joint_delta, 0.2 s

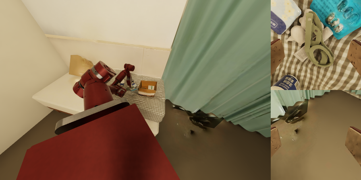R joints 118 -77 -87 -77 18 54 -10, 603 -392 155, 80 3 -60, 3 -100 0, 74. L joints 57 61 -111 -64 -16 99 59, 332 757 94, 15 -1 -99, -49 -87 -6, 74. Base. Head 63 45. Camera 39 67 794, 32 60 -73, 89 -45 2

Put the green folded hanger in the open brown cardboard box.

L500501500506501492501467 B500500500
